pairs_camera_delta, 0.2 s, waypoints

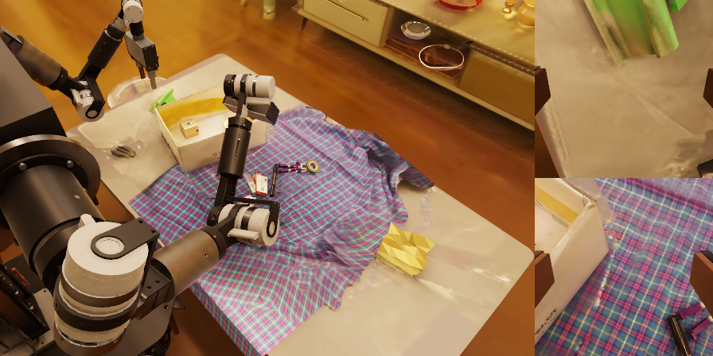R -14 -185 1306, 26 15 95, 90 31 -30, 64. L -430 -352 1500, -2 69 72, 63 57 -53, 74. Camera 1014, 0 -67 -75

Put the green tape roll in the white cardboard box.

R: position x=+41 y=+19 z=-7 rotation rx=-1.0 ry=+5.6 rz=+13.8
